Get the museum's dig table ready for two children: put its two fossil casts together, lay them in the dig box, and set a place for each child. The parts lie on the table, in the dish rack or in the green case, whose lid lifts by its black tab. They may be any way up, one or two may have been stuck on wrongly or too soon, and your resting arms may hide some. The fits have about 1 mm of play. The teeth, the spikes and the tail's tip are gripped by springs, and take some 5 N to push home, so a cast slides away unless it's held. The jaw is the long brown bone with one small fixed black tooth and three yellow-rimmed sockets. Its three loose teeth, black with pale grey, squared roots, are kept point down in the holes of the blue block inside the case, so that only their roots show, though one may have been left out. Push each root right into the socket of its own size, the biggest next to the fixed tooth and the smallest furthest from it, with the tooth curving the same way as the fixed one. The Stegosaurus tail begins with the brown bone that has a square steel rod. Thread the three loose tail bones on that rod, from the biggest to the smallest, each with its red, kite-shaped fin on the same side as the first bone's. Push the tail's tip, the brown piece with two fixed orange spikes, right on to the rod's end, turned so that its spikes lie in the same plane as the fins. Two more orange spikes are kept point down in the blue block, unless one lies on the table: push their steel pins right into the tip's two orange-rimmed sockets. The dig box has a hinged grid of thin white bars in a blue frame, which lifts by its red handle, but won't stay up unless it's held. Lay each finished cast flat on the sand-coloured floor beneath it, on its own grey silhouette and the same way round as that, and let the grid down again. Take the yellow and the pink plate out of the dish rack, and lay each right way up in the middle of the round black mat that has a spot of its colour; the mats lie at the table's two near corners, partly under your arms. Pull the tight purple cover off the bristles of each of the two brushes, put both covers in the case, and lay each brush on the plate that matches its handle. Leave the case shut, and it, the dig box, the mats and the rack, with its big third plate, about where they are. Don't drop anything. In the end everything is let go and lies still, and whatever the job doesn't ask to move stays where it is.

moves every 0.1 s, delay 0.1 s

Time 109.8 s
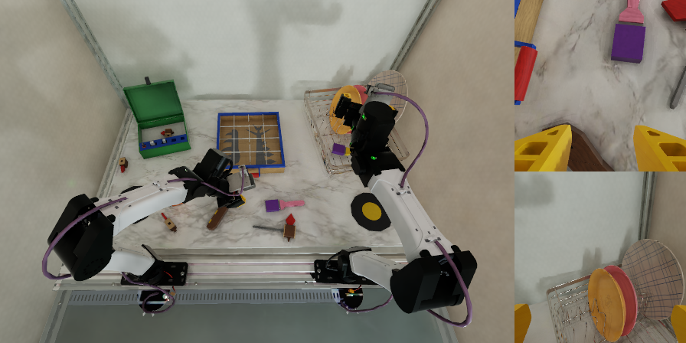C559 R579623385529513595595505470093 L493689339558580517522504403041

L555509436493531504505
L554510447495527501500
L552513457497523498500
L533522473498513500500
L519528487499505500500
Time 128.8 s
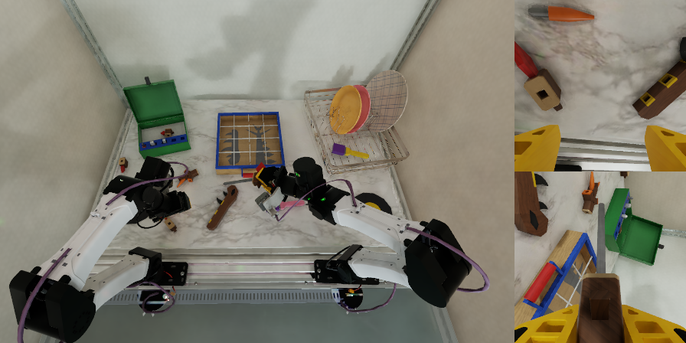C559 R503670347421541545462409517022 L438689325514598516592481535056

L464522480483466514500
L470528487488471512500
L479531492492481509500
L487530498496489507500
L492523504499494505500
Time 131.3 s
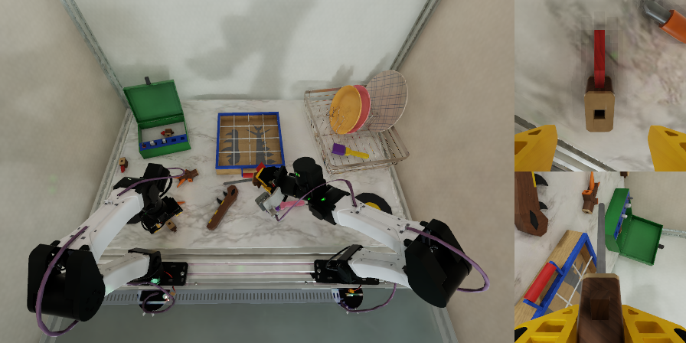C559 R503670347421541545462409517022 L428702321499600503573498568060

L499500497
L500500498
L500499498
L500499498
L500499497
L500500497
L500500497
L503512494497500498500
L506525491496501496500
L506530491496501496500
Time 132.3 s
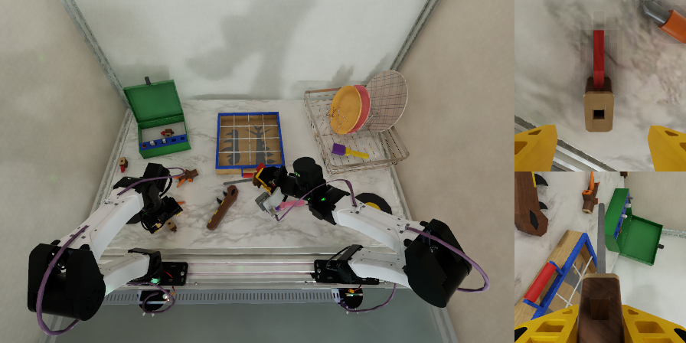C559 R503670347421541545462409517022 L428702321500600502573498568060

L504530493497500497500
L502524499
L501522502
L501517500
L501512499501498500500
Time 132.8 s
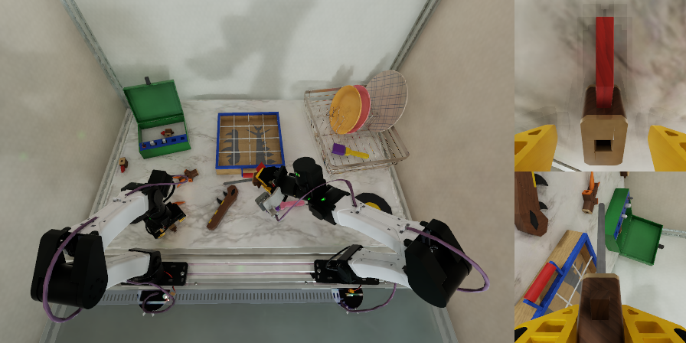C559 R503670347421541545462409517022 L429711319503600498573499568060

L501508499
L500507498500500500500
L497503499500500502500
L495499501500501504500
L495499501500500504500
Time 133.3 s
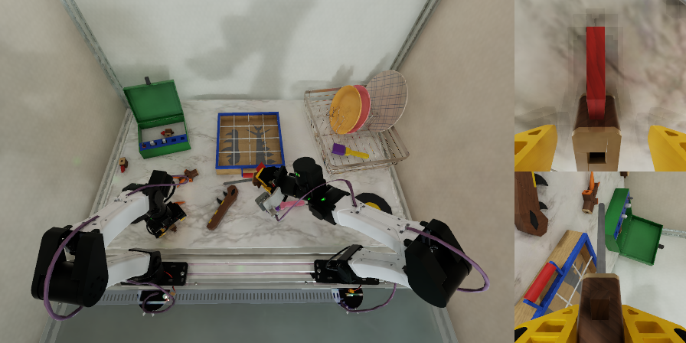C559 R503670347421541545462409517022 L429712321503600500573498568060

L496499501500501503500
L495500500500500503500
L495500499500500503500
L495500499500500503500
L495500499500500503500
L496500499500500503500
L495500499500500503500
L495500499500500503500
L496500499500500503500
L495500499500500503500
L495500499500500503500
L495500499499500503500
L498500500500500502467
L500500500500500500467
L500500500500500500460
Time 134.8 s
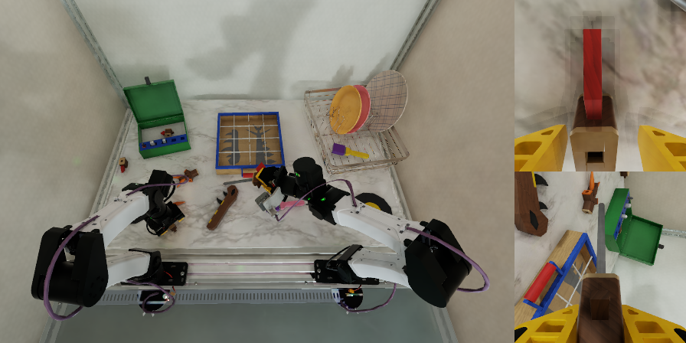C559 R503670347421541545462409517022 L429711321503600500574497568037

L500500500500500500472
L500500500500500501479
L499500500500500501479
L499500500500500501479
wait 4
R494490523503490507490 L502484498500500500490
R487479546506479514490 L503467496501499499490
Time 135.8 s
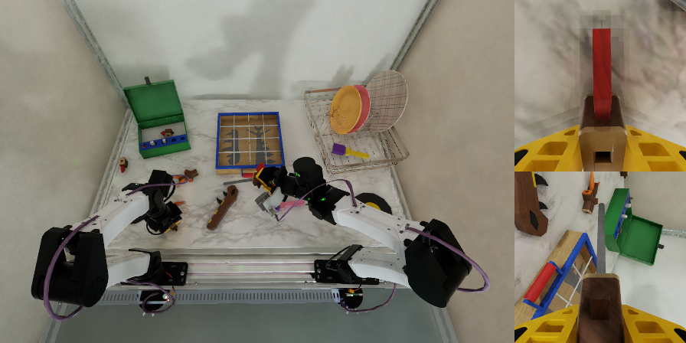C559 R502670347420541543463409517022 L429711321503600500574497568022

R479469564506471522490 L505453502506500494490
R471454563508465528490 L507449504509502489490
R466446552511460531490 L511451515515504481490
R468447546511460531490 L516452525522506475490
R475456536509464526490 L522451530526509470490
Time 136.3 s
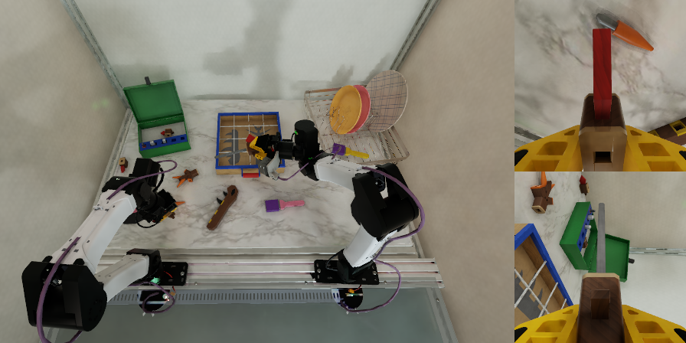C559 R495663375404517520484402509022 L430694327514598517572479566022

R482466528507468521490 L527447532529512468490
R490474515504476515490 L529443534531513466490
R495481509503483510490 L530439536534514466490
R501489503502490505490 L531443535533512464490
R502494503502496502490 L530447533531510463490
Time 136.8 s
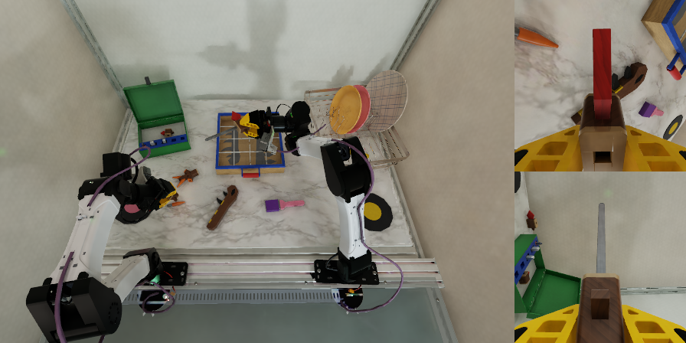C559 R488653386401492487508400498022 L436678337549578539559438552022

R503499505499499501490 L529442532533510463490
R502504509496501500490 L527439530534511463490
R497504507494501500490 L527443529532511465490
R492506505493501499490 L526445529530511467490
R492507506493501499490 L527453531526507475490
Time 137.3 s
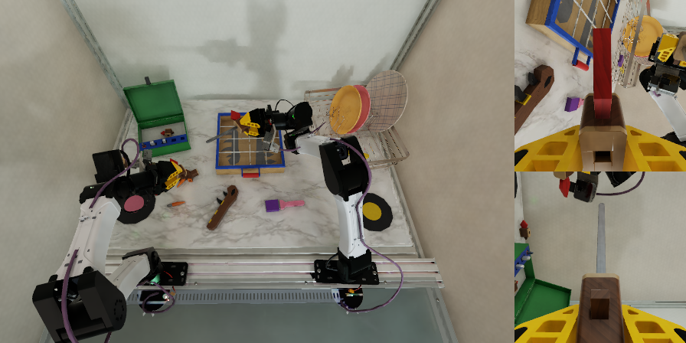C559 R488650383402491481510401494022 L445663349575537554528407524022

R494508508493502499490 L530458532523504481490
R495508509493502499490 L529460529520503487490
R495508509494502499490 L525460526519501491490
R495508509494502499490 L514465519516498495490
R495508509494503499490 L508473513513497497490
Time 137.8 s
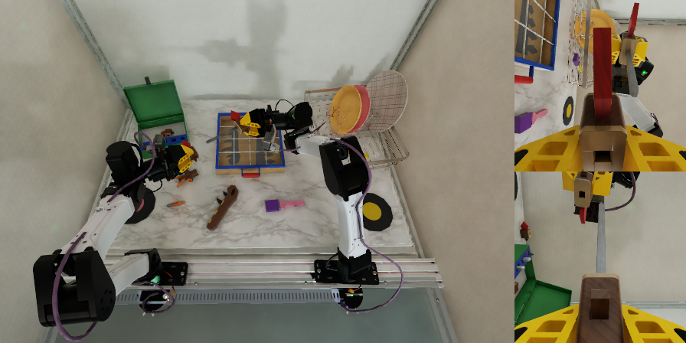C559 R488650383402491480510401495022 L455654359583513554510401508022

R495507509494503499490 L504479509512497499490
R495508509494503499490 L503483506511498500490
R495507509494503500490 L502485505510499500490
R495508509494503499490 L501486504508499500490
R495508509494503499490 L500490502506500500490
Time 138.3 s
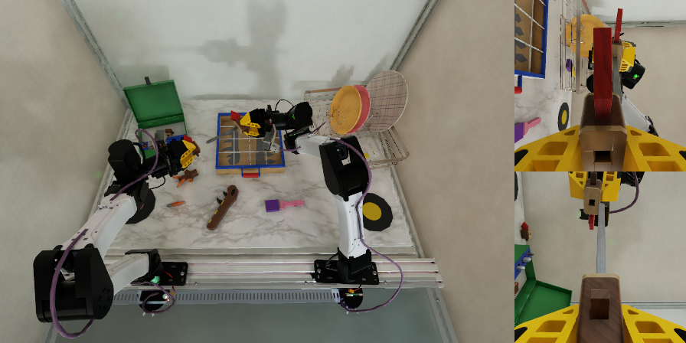C559 R488650383402491480510401495022 L456651361582510556509401504022

R495508510494503499490 L498494501504500500490
R495508509494503499490 L498494501504500500490
R495508509494503499490 L499494502504500500490
R495508510494503499490 L499494501504501500490
R495508510494503499490 L499494501504501500490
R495508510494503499490 L500493501504501500490
R495508509494503499490 L500493501505501500490
R495508510494503499490 L500493501505501500490
R495507509494503499490 L500492501505501500490
R495507509494503500490 L500492500505501500490
R495507509494503500490 L500492500505501500490
R495507509494503499490 L500492500505501500490
R495508509493503499490 L500492500505501500490
R495508509493503499490 L500492500505501500490
R497504508494503500490 L507490497507499499490
R499501506494503500490 L515489494510497498490
R498501506494503499490 L519489494511496498490
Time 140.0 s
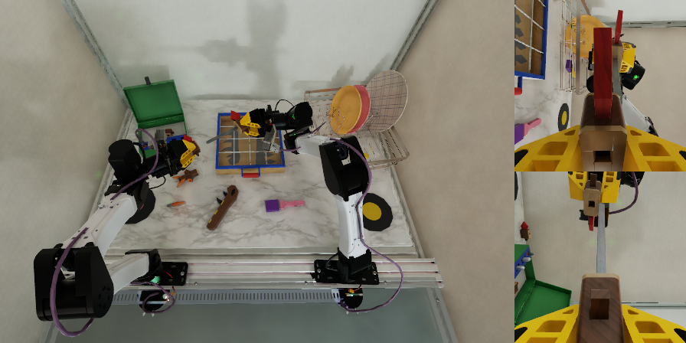C559 R488650383402491480510401495022 L457651361582508556509400502022

R498502506495503500490 L521491494510495498490
R498502506495503500490 L510491499509494499490
R498502506495503500490 L503493501508494499490
R498502506495503500490 L498495501505494499490
R498502506495503500490 L499497499503496499490
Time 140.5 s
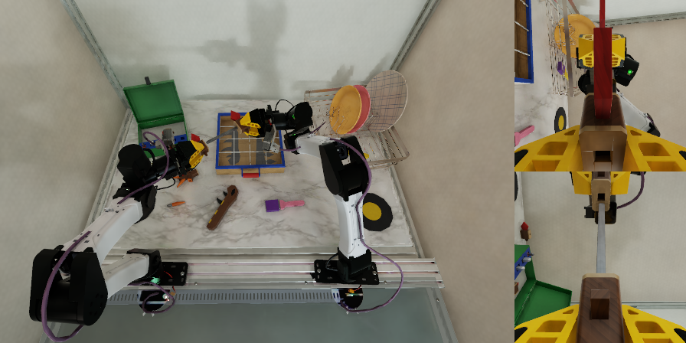C559 R488650383402491480510401495022 L463649360582504558509401494022

R498502506495503500490 L499499501501498499490
R498502506495503500490 L499500503500499500490
R499502505495502499490 L499500502
R499502504496501499490 L499500502
R499501502 L500499502
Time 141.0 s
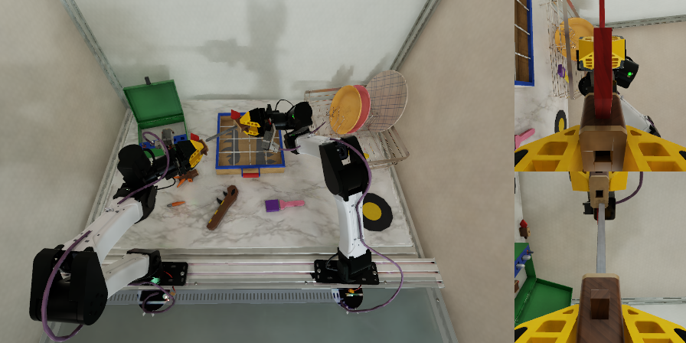C559 R488650384402491482510401497022 L462649361581504558509401495022

L500499502
L500499502
L500499502
L500498502
L500498502
